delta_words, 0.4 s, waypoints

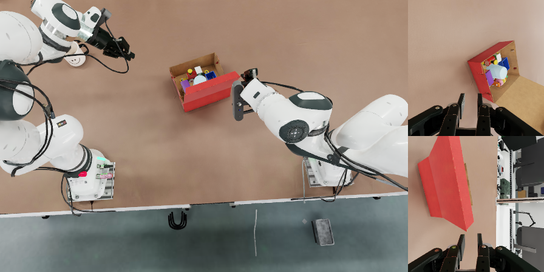R 132 806 468, -23 60 77, -9 -80 60, 24. L -320 912 642, 63 78 -5, 77 -63 -6, 24. Camera 1139, -1 95 31, 100 1 0

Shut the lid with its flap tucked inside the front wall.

R left 59 down 38 near 10 tipaway 2 ccw 5 tipright 3 open 1 L left 1 up 1 near 2 tipaway 0 close 1
